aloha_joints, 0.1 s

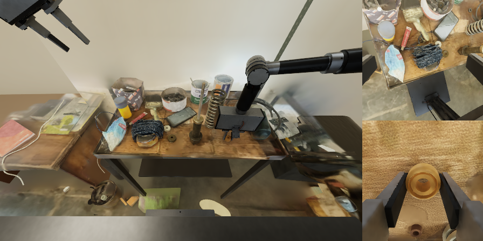R joints 24 69 -21 -100 110 76 -102, 457 -212 40, 0 -1 -100, 10 100 -1, 26. L joints -82 56 51 -98 -155 71 -24, 523 290 390, 29 -35 -89, -24 -93 29, 82. Torso joints 552. Base. Head 0 48. Camera 144 -2 496, 67 0 -74, 0 -100 0
[-1.436, 0.977, 0.895, -1.712, -2.708, 1.235, -0.426, 1.00, 0.410, 1.206, -0.364, -1.738, 1.924, 1.326, -1.787, 0.32, 0.552, 0.000, 0.000, 0.000, 0.000, 0.838]

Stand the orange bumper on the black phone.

[-1.436, 0.977, 0.895, -1.712, -2.708, 1.235, -0.426, 1.00, 0.420, 1.205, -0.357, -1.736, 1.928, 1.329, -1.790, 0.22, 0.552, 0.000, 0.000, 0.000, 0.000, 0.837]
